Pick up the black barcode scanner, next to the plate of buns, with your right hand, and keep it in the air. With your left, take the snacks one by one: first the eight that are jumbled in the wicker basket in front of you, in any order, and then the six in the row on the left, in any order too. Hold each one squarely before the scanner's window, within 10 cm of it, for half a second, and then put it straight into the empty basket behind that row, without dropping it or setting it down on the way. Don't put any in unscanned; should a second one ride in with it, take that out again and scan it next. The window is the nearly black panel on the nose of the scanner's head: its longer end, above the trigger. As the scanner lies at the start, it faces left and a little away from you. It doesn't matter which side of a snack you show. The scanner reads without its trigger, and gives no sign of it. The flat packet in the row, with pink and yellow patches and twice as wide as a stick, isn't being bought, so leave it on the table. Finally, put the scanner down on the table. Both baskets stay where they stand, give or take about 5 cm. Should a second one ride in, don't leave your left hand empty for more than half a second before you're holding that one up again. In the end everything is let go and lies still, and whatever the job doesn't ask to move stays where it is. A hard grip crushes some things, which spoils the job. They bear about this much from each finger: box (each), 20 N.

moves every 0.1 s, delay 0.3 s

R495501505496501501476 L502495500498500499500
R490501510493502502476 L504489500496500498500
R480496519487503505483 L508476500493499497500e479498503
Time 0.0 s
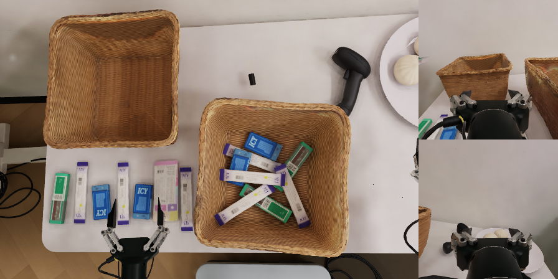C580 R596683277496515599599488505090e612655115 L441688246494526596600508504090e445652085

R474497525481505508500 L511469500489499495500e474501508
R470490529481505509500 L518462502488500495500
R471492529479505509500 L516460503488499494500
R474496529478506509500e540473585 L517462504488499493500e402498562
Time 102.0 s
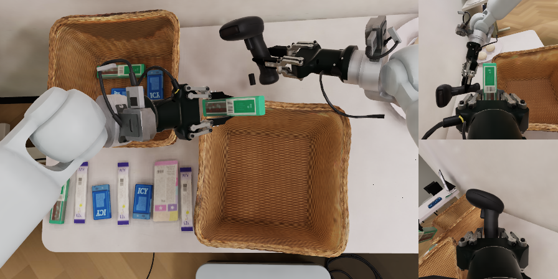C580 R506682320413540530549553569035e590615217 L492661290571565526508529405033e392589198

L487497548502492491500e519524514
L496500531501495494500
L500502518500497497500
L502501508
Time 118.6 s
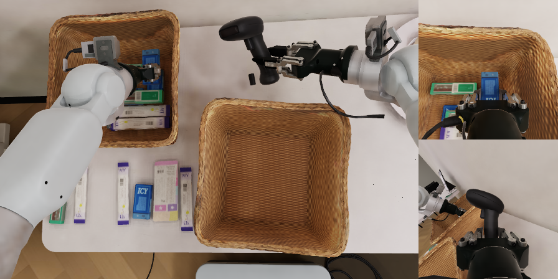C580 R506682320413540530549553569035e590615217 L441711323509590544599490500043e416596216

L498504501501500500514
L499502500500500500512
L498501498500500500508
L498500499
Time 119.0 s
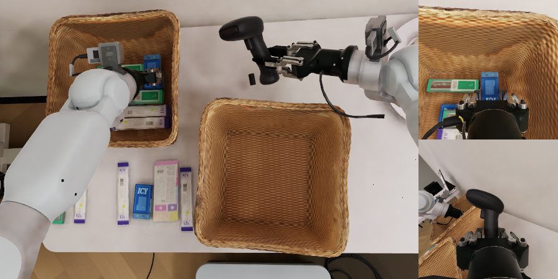C580 R506682320413540530549553569035e590615217 L440719323509590543599490501045e420601217

L498501499e503496502
L498500500e503496502
L498499501
hold
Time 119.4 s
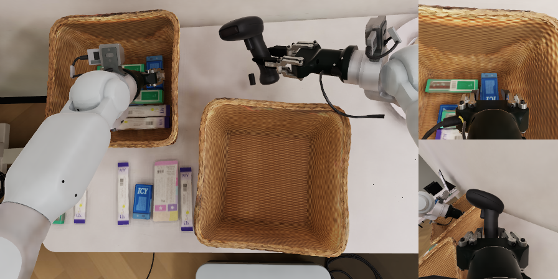C580 R506682320413540530549553569035e590615217 L441719323509590543599489501054e419602217

hold
hold
hold
hold
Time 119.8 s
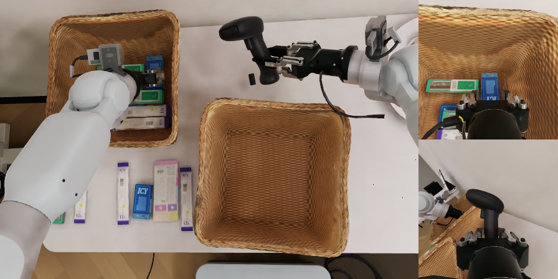C580 R506682320413540530549553569035e590615217 L440719323509590543599490500054e420601217

hold
hold
hold
L501492499
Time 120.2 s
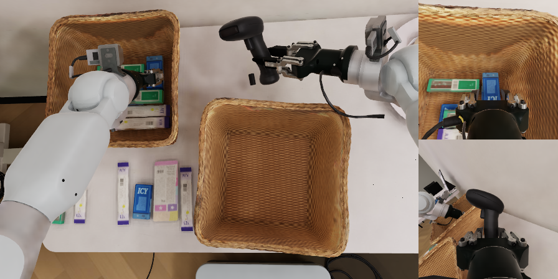C580 R506682320413540530549553569035e590615217 L440719323509590543600490501054e419600217

L501484498
L497465492499500501495
L496452485499500500495
L497441478499500500493
L498441469498501500493
L500442464497501500494
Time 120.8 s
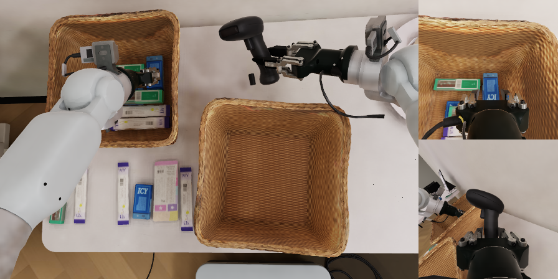C580 R506682320413540530549553569035e590615217 L439710321508590543600491501052e414593215

L497444461497501500500
L495451454496501501500
L492457449496500501500
L492472442495501501500
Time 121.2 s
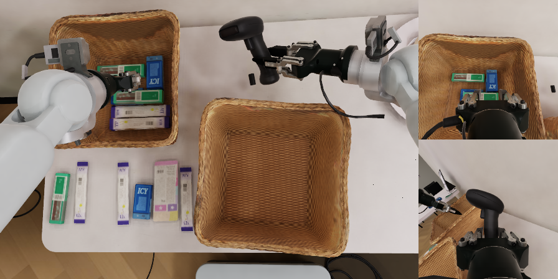C580 R506682320413540530549553569035e590615217 L435686308506592540600492502044e399576205

L490483438495501501500
L489503436494500502500
L489516437494500502500
L491532440494501501500
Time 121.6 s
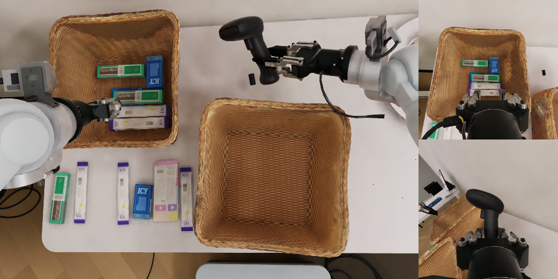C580 R506682320413540530549553569035e590615217 L431671287505594534600494504043e387567189

L490541446495500501500
L492551451494500501500e494509490
L493557455494500502500e498509499
L492559460494500502500
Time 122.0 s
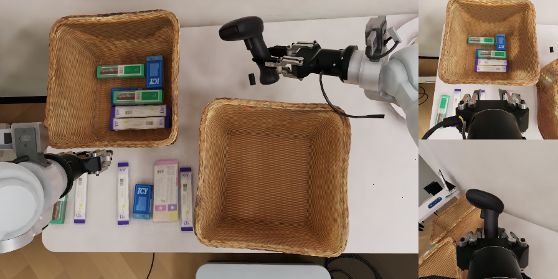C580 R506682320413540530549553569035e590615217 L425678264502596527600497504043e378569176

L494561462494500501500
L494556473495499501500
L495550481496500501500
L496533491
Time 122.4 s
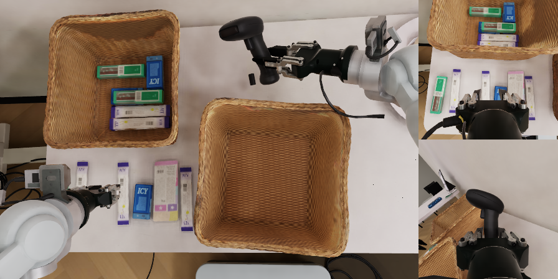C580 R506682320413540530549553569035e590615217 L423697249500598522600499505043e377573174

L497521494
L499509499
L499504498
hold
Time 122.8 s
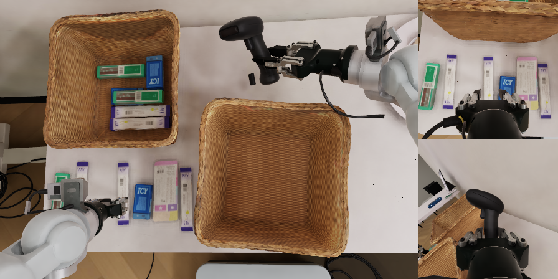C580 R506682320413540530549553569035e590615217 L421717242499599517600500505043e379579181

hold
L500503501
L499506502
L500505503
L499505503
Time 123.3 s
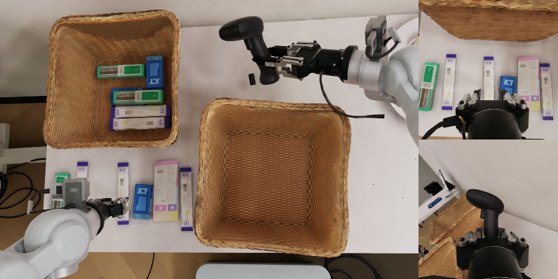C580 R506682320413540530549553569035e590615217 L421719242499599517600500505043e380580182

L500506504
L500505503
L500505503
L500506504
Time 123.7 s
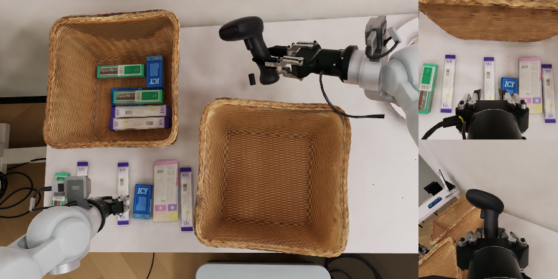C580 R506682320413540530549553569035e590615217 L420721243499599517600500505043e381580183

L500506503
L500506501
L501507501
L501506500
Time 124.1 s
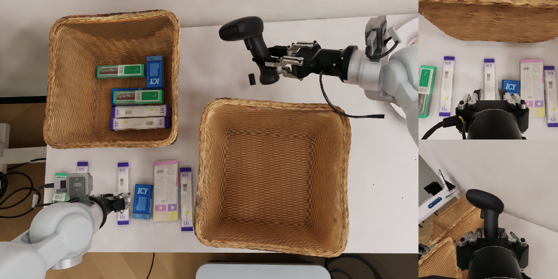C580 R506682320413540530549553569035e590615217 L420723244499599517600500505043e382581185

L500506500
L500507500
L500505500
L501502500499500500495
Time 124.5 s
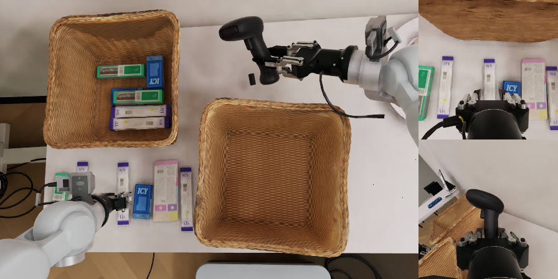C580 R506682320413540530549553569035e590615217 L420725245499599517600500505043e383583187

L501501500500500500495
L501501500500501500492
L500501499500501500492
L500501499500500500492
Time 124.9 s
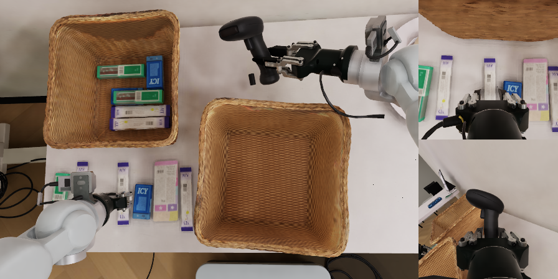C580 R506682320413540530549553569035e590615217 L420727245499599517600500505042e384583188

L500501499500500500492
L500500499500500500492
L500500500500500500492
L500500500500500500495
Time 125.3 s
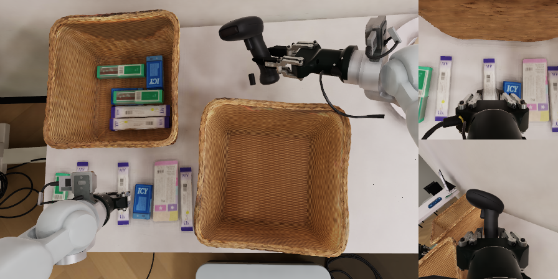C580 R506682320413540530549553569035e590615217 L420727245499599517600500505030e384583188

L499500500500500500495
L499494500500500500506
L500489500
L501472502
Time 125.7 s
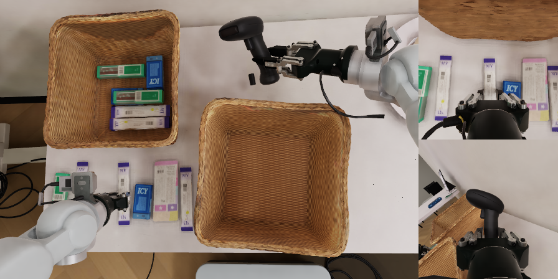C580 R506682320413540530549553569035e590615217 L421727245499599517600500505028e384583188

L501458501
L502443504502501498500
L503436503503502497500
L503432505506502494500
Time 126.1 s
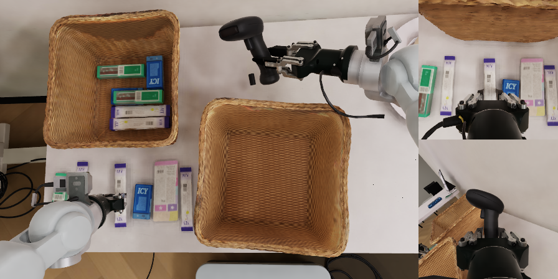C580 R506682320413540530549553569035e590615217 L420722244499599516600500505028e382581185

L505431505508503492500
L506431507510504490500
L508430510512505489500
L512434516512505488500
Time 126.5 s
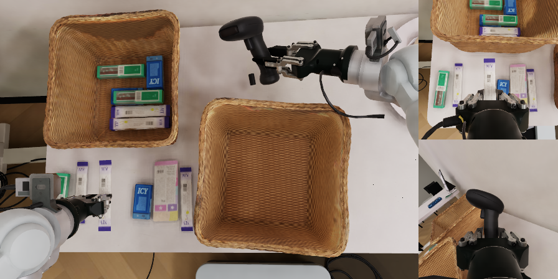C580 R506682320413540530549553569035e590615217 L420695244505598520600495502028e374574166

L514430521513506487500e504461474
L521432535515506486500e505470486
L526443543515505486500
L530466545513505487500
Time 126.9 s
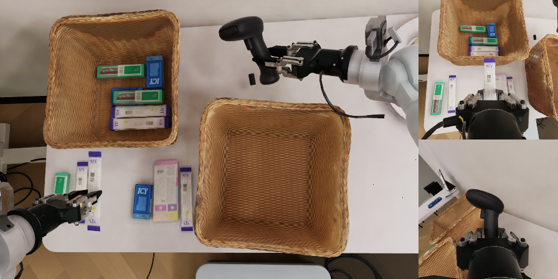C580 R506682320413540530549553569035e590615217 L425672248521592532598480493028e371569151

L535479548512506488500e513477538
L537491548511506489500e518478550
L537497549510506489500
L538504549508505489500
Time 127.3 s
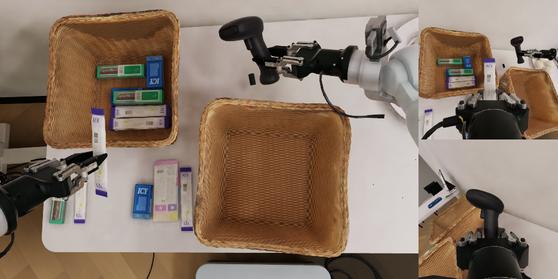C580 R506682320413540530549553569035e590615217 L438651266543577547590462479028e374561153

L539504551509504490500
L540506550508504492500e521519553
L539507550507504492500e523525550
L541507550505503494500
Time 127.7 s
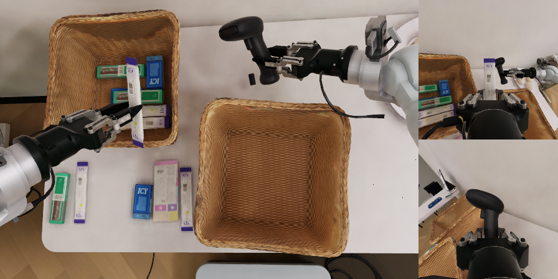C580 R506682320413540530549553569035e590615217 L452648284558562553582453467028e381555172

L540512548503501497500
L538513540502501498500
L532517531e525525530
L520514520e515520517
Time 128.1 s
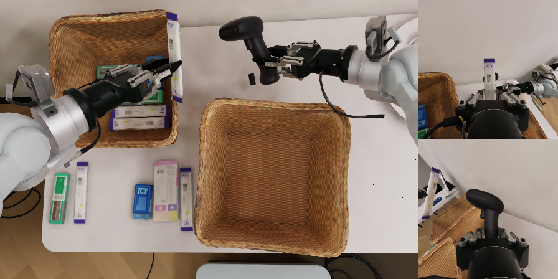C580 R506682320413540530549553569035e590615217 L472651307567549556574448457028e393564195

L512509511
L504504505
L502501503
L501499502
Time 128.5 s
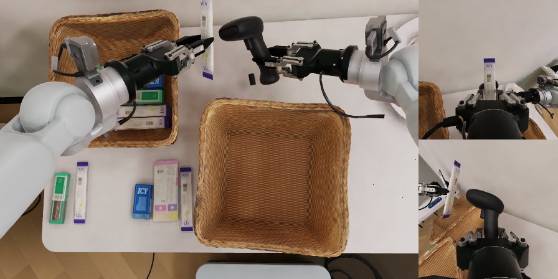C580 R506682320413540530549553569035e590615217 L483657318568547556573447456028e402571207

hold
hold
hold
hold
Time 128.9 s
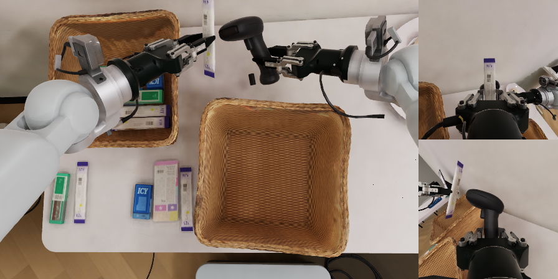C580 R506682320413540530549553569035e590615217 L484658319568547556573448456028e403572208

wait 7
L494500497501501502500
L488500494501503503500
L473504487501508507500
L461509483502512512500
L451513484503514516500
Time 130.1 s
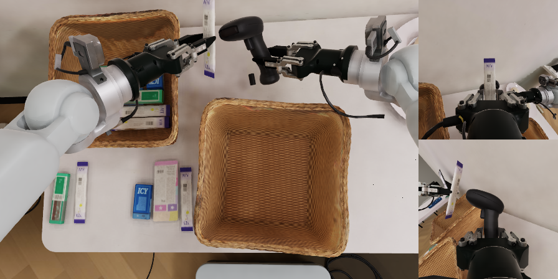C580 R506682320413540530549553569035e590615217 L483657318568548555573449454028e403571207

L450516482503517518500e494497494
L452517484503518519500e497499497
L455516486503517518500
L460518486503518519500
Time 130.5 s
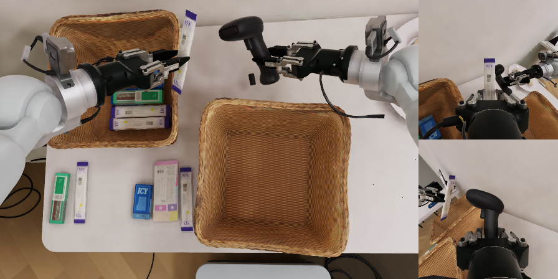C580 R506682320413540530549553569035e590615217 L471661311569557545571462441028e401568205

L461518487503519519500
L462520487503519519500
L462523487503518520500
L466529487502518519500e507504506
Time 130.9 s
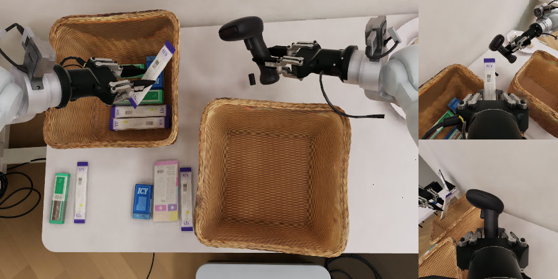C580 R506682320413540530549553569035e590615217 L450670303559576528556486418028e402567205

L470533487502519519500e507507507
L478543490502518518500
L485550492502518518500
L491557493501516515500
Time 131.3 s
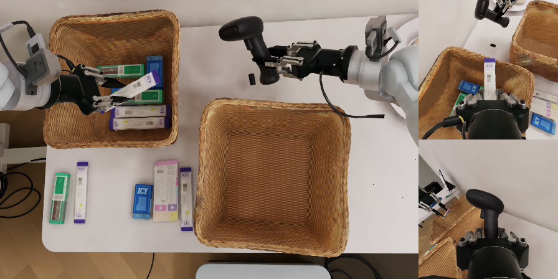C580 R506682320413540530549553569035e590615217 L435680299541590517532503405028e407566209

L494560494501512512500
L495554495500507508500e511535510
L497546495499503504500e506536505
L498533499
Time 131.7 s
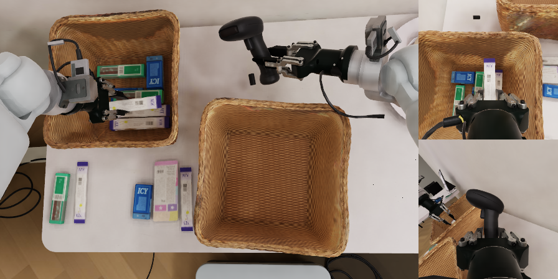C580 R506682320413540530549553569035e590615217 L430699298523596513506512401028e414573215

L499525499
L498514500
L499508500
L499504500500500500514
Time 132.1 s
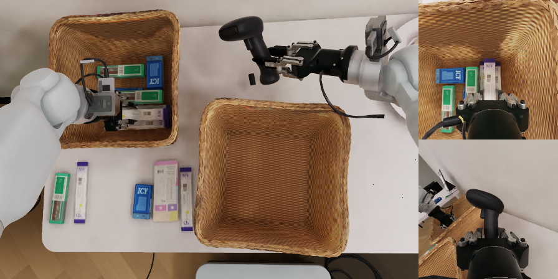C580 R506682320413540530549553569035e590615217 L429716296518598512501512401028e417585218

L500503499500500500511
L499502499500500500507
L499501498
L499501498
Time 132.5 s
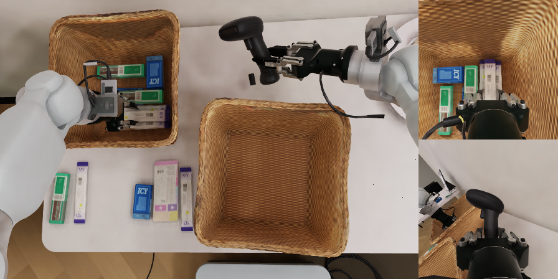C580 R506682320413540530549553569035e590615217 L429719297518598512501512401035e418588218

L499501498
hold
hold
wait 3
L499493500
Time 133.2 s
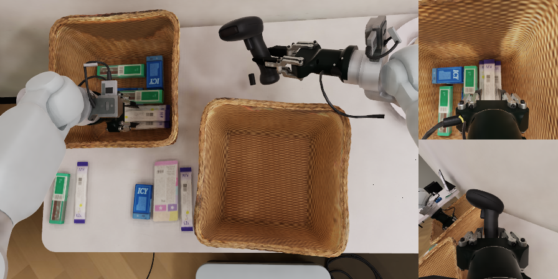C580 R506682320413540530549553569035e590615217 L429719296518598512501512401039e418587218

L499485500
L497464499500501501510
L496448495500502501510
L493436494502508501507
L491434489502513502500e476453477
L486436483502517504500e474457472
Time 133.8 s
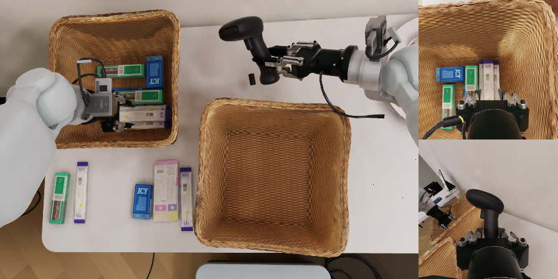C580 R506682320413540530549553569035e590615217 L428710295517598512500512401044e415580216

L486438481503521503500
L478449473503524504500
L468460465503526506500
L462478458503527506500
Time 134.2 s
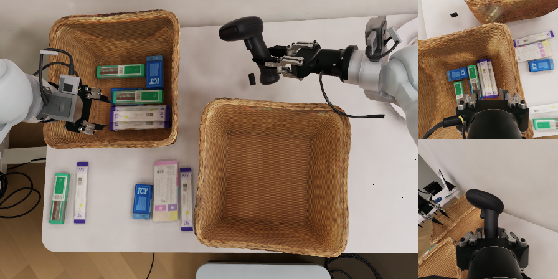C580 R506682320413540530549553569035e590615217 L421684290515598511478514403048e406561206

L461489457504527506500e464493453
L462505455503527506500e462506454
L467514458503528504500
L470527461503528505500
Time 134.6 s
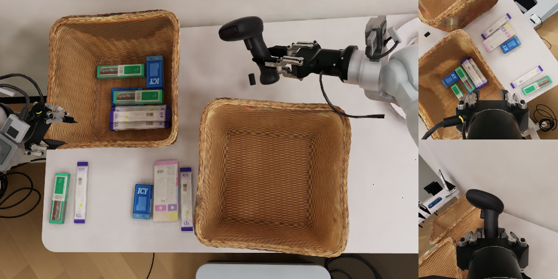C580 R506682320413540530549553569035e590615217 L407670277509599512441515421048e395550191

L471537463503527505500
L477547466502526505500
L478554469502525505500
L483559472501523504500
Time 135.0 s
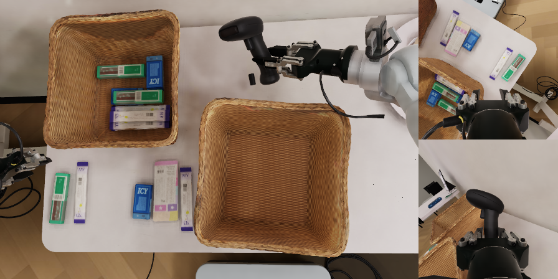C580 R506682320413540530549553569035e590615217 L391678261504599514412511453048e382556175

L483560476501521504500e502513514
L486554483501517504500e508509524
L488549485500512504500
L493533492499507503500
